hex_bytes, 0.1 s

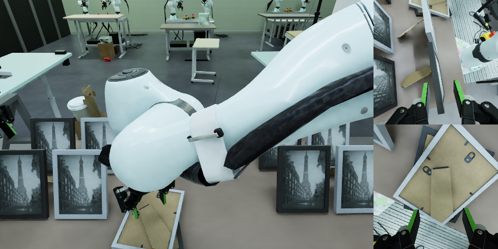R -93 466 341, 0 100 0, 84 0 54, 72. L -506 345 482, 60 70 -39, -9 -43 -90, 43. Camera 565, 0 54 84, 100 0 0

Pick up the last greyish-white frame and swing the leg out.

80080080080080080031A81980280881180281669E
